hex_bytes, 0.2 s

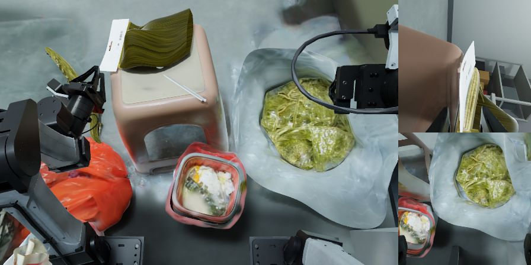R 265 411 214, 1 89 45, 100 -1 0, 98. L -274 642 385, 23 12 96, -11 -98 15, 26. Camera 1130, -1 95 33, 100 1 0

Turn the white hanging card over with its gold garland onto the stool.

8008008008008008000007F980B8527F880A7FEBBE
